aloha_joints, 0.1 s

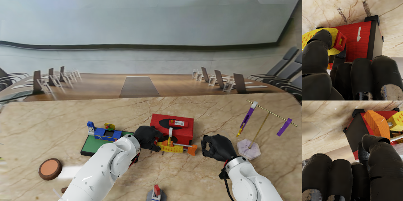R joints -102 -76 89 -93 -56 -12 0, 466 -181 98, 35 83 -43, -93 35 -8, 0, tips 20 -140 178, 16 -148 178, -3 -130 114, 11 -124 105, 25 -126 96. L joints 69 -74 -51 -73 55 -10 -7, 500 -27 73, -14 -66 -74, 98 -21 1, 15, tips -9 142 199, -11 157 185, -25 138 99, -4 131 97, 12 130 94. Camera 33 23 810, 70 -2 -71, -5 -100 -2
[1.197, -1.295, -0.889, -1.274, 0.968, -0.175, -0.122, 0.15, -0.009, 0.142, 0.199, -0.011, 0.157, 0.185, -0.025, 0.138, 0.099, -0.004, 0.131, 0.097, 0.012, 0.130, 0.094, -1.779, -1.328, 1.558, -1.630, -0.980, -0.216, 0.007, 0.00, 0.020, -0.140, 0.178, 0.016, -0.148, 0.178, -0.003, -0.130, 0.114, 0.011, -0.124, 0.105, 0.025, -0.126, 0.096]

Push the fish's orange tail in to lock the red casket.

[1.197, -1.299, -0.896, -1.260, 0.953, -0.188, -0.118, 0.00, -0.009, 0.142, 0.199, -0.011, 0.157, 0.185, -0.025, 0.138, 0.099, -0.004, 0.131, 0.097, 0.012, 0.130, 0.094, -1.769, -1.338, 1.544, -1.619, -0.988, -0.219, -0.007, 0.00, 0.020, -0.140, 0.178, 0.016, -0.148, 0.178, -0.003, -0.130, 0.114, 0.011, -0.124, 0.105, 0.025, -0.126, 0.096]
